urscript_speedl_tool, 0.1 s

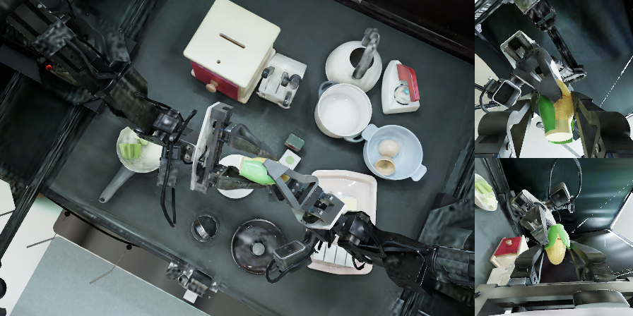R 51 476 38, -80 -19 56, 16 -98 -11, 43. L 44 486 37, 89 -17 -42, 25 -57 78, 40. Camera 717, 0 99 12, 100 0 0

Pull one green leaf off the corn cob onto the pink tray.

speedl(in_tool([0.000, 0.000, 0.000, 0.00, 0.00, 0.00]), a=5) # right
rq_move(255) # right
speedl(in_tool([0.001, 0.000, 0.005, 0.00, 0.00, 0.00]), a=5) # left
rq_move(255) # left
